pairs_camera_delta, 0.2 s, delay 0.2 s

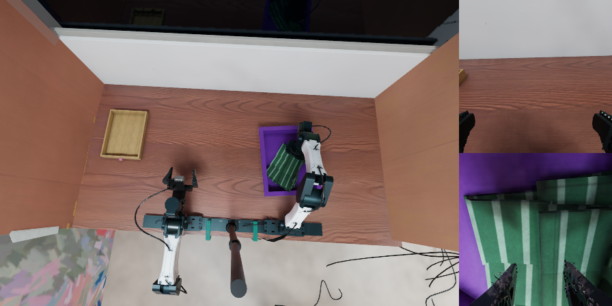R 333 4 1140, -1 25 97, 85 51 -13, 38. L -217 83 1003, 7 -92 38, 100 8 0, 96. Camera 1164, 0 -26 -97

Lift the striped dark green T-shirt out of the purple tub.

R: position x=+1 y=+15 z=+24 rotation rx=-1.5 ry=-0.5 rz=-1.4 grip=-1 | L: position x=+0 y=+0 z=+0
